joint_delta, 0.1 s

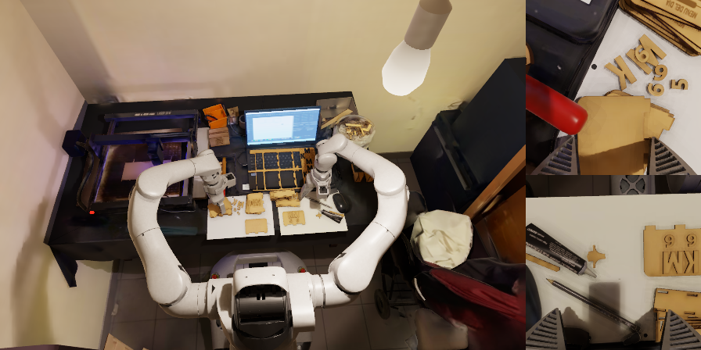R joints 37 -47 -129 -81 -19 53 48, 500 -272 81, -1 0 -100, 3 100 0, 102. L joints -33 27 129 -86 -83 57 -19, 508 167 27, 0 0 -100, -89 -46 0, 69. Camera -165 7 1399, 52 -3 -86, -7 -100 0

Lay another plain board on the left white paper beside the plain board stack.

R500500500500500500500502 L499497500502499502495495
